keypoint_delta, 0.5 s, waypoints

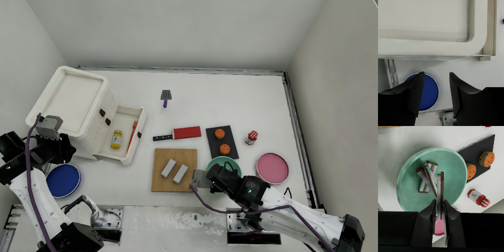R 156 849 237, -18 84 51, 11 -49 86, 9. L -423 756 310, 14 65 75, 98 -1 -18, 42. Camera 963, 2 88 47, 100 -2 0

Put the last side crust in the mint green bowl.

R501526500503492517504494507 L501500500503501499494501500
